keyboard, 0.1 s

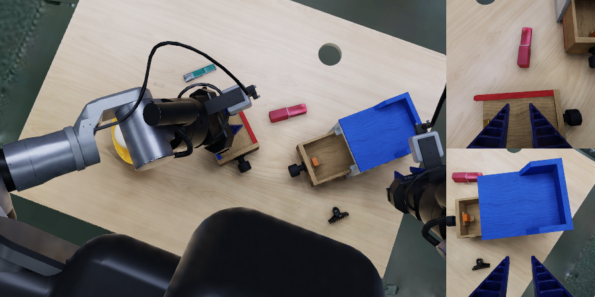R 320 1042 128, -13 87 47, 97 0 26, 27. L 26 1142 243, 59 78 23, 38 -2 -93, 25. Camera 1226, 0 99 16, 100 0 0

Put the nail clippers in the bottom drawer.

R> d3 r1 w5 L> a5 w4
